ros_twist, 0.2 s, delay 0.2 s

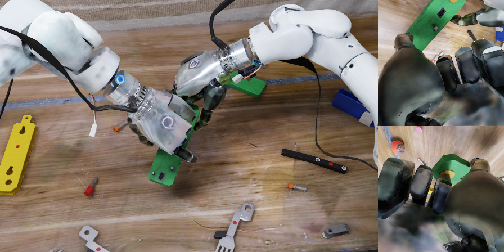R 550 -28 150, -24 23 -94, -46 -88 -10, 52, tips -15 -129 247, -14 -194 248, 5 -144 145, 30 -140 147, 46 -147 132. L 470 14 191, 42 -13 -90, -43 -90 -7, 67, tips -53 128 237, -53 207 234, -22 150 141, 1 149 140, 15 160 128. Camera 29 42 881, 57 -9 -82, -15 -99 0

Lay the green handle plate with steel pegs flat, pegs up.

right_twist: {linear: {x: 0.000, y: 0.000, z: 0.000}, angular: {x: 0.00, y: 0.00, z: 0.00}}
right_gripper: {position: 0.008}
right_thumb: {thumb_x: 0.000, thumb_y: 0.000, thumb_z: 0.000}
right_index: {index_x: 0.000, index_y: 0.000, index_z: 0.000}
right_middle: {middle_x: 0.000, middle_y: 0.000, middle_z: 0.000}
right_ring: {ring_x: 0.000, ring_y: 0.000, ring_z: 0.000}
right_little: {little_x: 0.000, little_y: 0.000, little_z: 0.000}
left_twist: {linear: {x: 0.010, y: -0.019, z: -0.026}, angular: {x: 0.02, y: -0.02, z: -0.05}}
left_gripper: {position: 0.066}
left_thumb: {thumb_x: 0.000, thumb_y: 0.000, thumb_z: 0.000}
left_index: {index_x: 0.000, index_y: 0.000, index_z: 0.000}
left_middle: {middle_x: 0.000, middle_y: 0.000, middle_z: 0.000}
left_ring: {ring_x: 0.000, ring_y: 0.000, ring_z: 0.000}
left_little: {little_x: 0.000, little_y: 0.000, little_z: 0.000}
